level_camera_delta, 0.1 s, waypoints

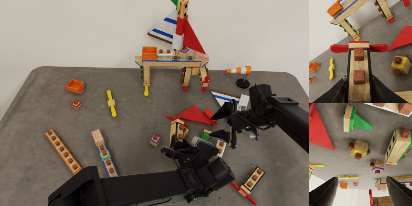R 211 594 398, -62 74 26, -26 12 -96, 62. L 84 577 338, -20 27 94, 81 59 1, 31. Camera 716, 1 76 65, 100 -1 0

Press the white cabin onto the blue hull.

R530520470487513493515 L500500500500500500469
